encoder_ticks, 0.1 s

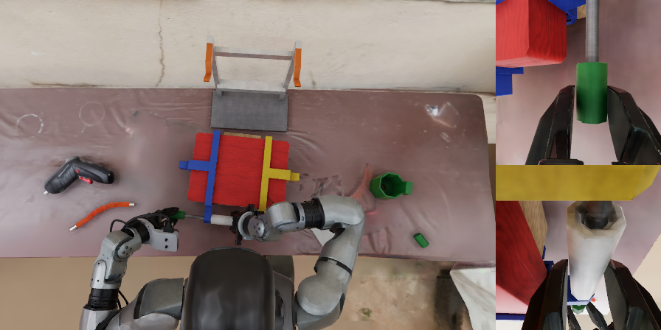R joints -75 -37 62 -39 -86 -69 32, 142 29 84, 6 48 -88, -100 7 -3, 24. L joints 33 50 28 -35 9 -18 -59, 153 180 80, 40 -52 -75, -85 9 -52, 23. Camera 158 2 860, 17 -1 -98, 4 -100 2
1197,1624,2754,1608,1070,1257,2415,24,2419,2619,2362,1648,2155,1841,1377,23

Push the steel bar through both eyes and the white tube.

1197,1624,2754,1608,1070,1257,2415,0,2417,2614,2345,1625,2168,1862,1380,0
